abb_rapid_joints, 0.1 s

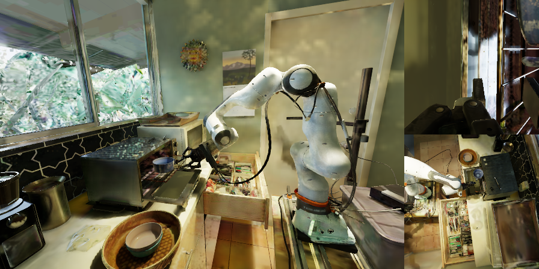R joints 25 1 -27 -135 123 151 -42, 628 25 145, 80 38 -46, 47 7 88, 36. Camera 202 768 495, 36 -91 -21, -93 -36 -4
MoveAbsJ [24.7,0.6,-26.5,-134.8,122.8,151.4,-41.8], vmax, fine, tool0;
g_MoveTo 35.7;

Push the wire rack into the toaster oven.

MoveAbsJ [24.7,0.6,-26.5,-134.8,122.8,151.2,-41.8], vmax, fine, tool0;
g_MoveTo 32.4;
